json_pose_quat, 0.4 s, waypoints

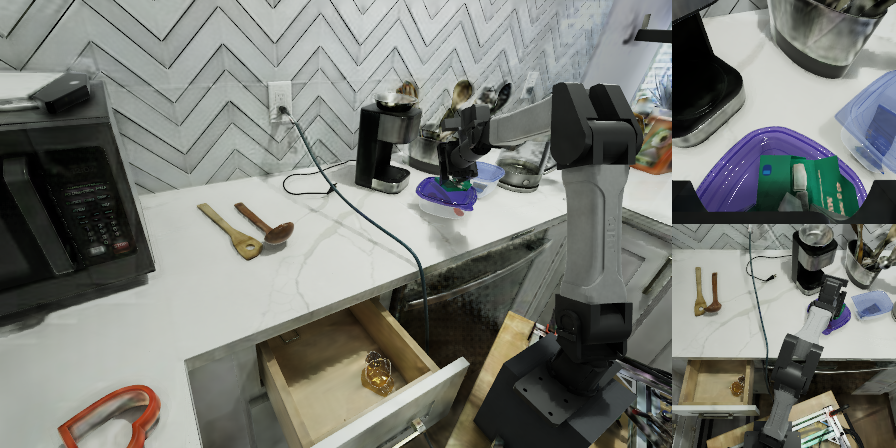R 508 -231 86, 69 -35 -63, -40 -91 8, 45. Camera -73 503 474, 72 -44 -53, -49 -87 5
{"arm": {"position": [0.508, -0.231, 0.086], "rotation": [0.121, 0.888, -0.167, 0.410], "gripper": 0.045}}

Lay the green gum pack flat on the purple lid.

{"arm": {"position": [0.509, -0.230, 0.072], "rotation": [0.118, 0.887, -0.171, 0.412], "gripper": 0.030}}
